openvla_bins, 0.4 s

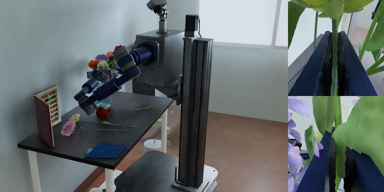R -226 -207 2236, -84 -27 -47, -48 -3 88, 4. L -278 -146 2192, 5 -3 100, 99 -10 -5, 3. Base. Camera 844, 0 -94 -34

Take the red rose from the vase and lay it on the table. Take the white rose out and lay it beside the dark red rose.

135 113 134 128 128 128 2 128 128 128 128 128 128 3 128 128 128
